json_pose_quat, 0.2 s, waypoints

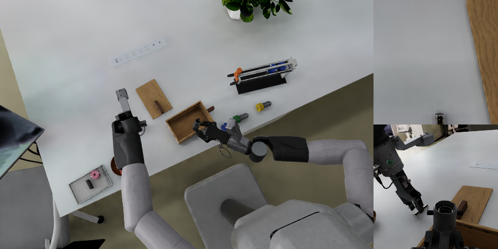R 450 45 157, 75 64 -18, 60 -76 -24, 25. L 583 278 30, 15 -2 -99, -5 -100 1, 29. Camera 283 172 1120, 20 -9 -98, -41 -91 0
{"right": {"position": [0.450, 0.045, 0.157], "rotation": [0.294, -0.746, -0.178, -0.571], "gripper": 0.025}, "left": {"position": [0.583, 0.278, 0.030], "rotation": [0.007, 0.997, -0.026, 0.074], "gripper": 0.029}}

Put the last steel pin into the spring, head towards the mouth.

{"right": {"rotation": [0.295, -0.745, -0.178, -0.571], "gripper": 0.012}, "left": {"position": [0.584, 0.278, 0.023], "rotation": [0.003, 0.997, -0.027, 0.073], "gripper": 0.028}}
